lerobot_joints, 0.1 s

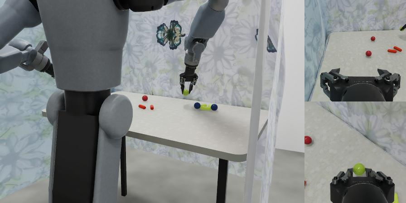R joints 42 59 -105 79 115 -27 4, 634 -139 70, 37 25 -90, 55 -84 -1, 34. L joints 108 -80 -73 -136 -14 35 45, 304 319 134, 78 -24 -57, -28 -96 2, 103. Camera -705 -553 350, 89 40 -23, 41 -91 0
{"right_j1.pos": 42.5, "right_j2.pos": 59.0, "right_j3.pos": -105.2, "right_j4.pos": 79.2, "right_j5.pos": 114.6, "right_j6.pos": -27.2, "right_j7.pos": 4.0, "right_grip.pos": 33, "left_j1.pos": 108.2, "left_j2.pos": -80.2, "left_j3.pos": -72.7, "left_j4.pos": -136.1, "left_j5.pos": -14.3, "left_j6.pos": 35.0, "left_j7.pos": 44.9, "left_grip.pos": 100}

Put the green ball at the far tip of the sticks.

{"right_j1.pos": 42.1, "right_j2.pos": 57.2, "right_j3.pos": -104.8, "right_j4.pos": 78.5, "right_j5.pos": 121.0, "right_j6.pos": -26.9, "right_j7.pos": 10.7, "right_grip.pos": 23, "left_j1.pos": 108.2, "left_j2.pos": -80.2, "left_j3.pos": -72.7, "left_j4.pos": -136.1, "left_j5.pos": -14.3, "left_j6.pos": 35.0, "left_j7.pos": 44.9, "left_grip.pos": 100}
